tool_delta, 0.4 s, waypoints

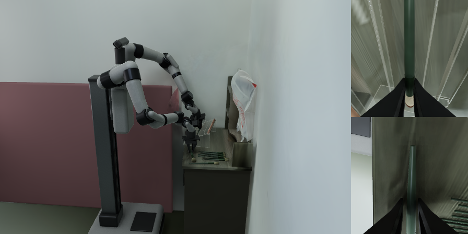R 96 853 1725, 1 100 -6, 99 0 11, 18. L 171 796 1970, 27 95 15, -94 22 26, 9. Camera 865, 0 34 94, 100 0 0

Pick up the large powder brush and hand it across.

R499500500499499500482 L501501500500501500515
